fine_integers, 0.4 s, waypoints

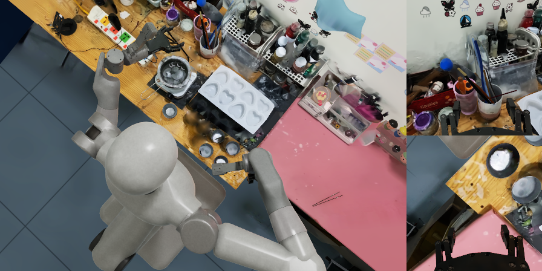R 270 -211 122, -1 0 -100, 63 78 -1, 70. L 457 322 236, 92 -25 -29, -27 -96 -2, 70. Camera 62 -170 1487, 14 13 -98, 66 -75 0
26985,-21125,12168,-10502,-29540,112,6996,45725,32225,23598,23847,-3441,17727,7040

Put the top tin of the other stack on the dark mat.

28494,-23814,13961,-10757,-29566,12,7040,45725,32225,23598,23846,-3441,17727,7040
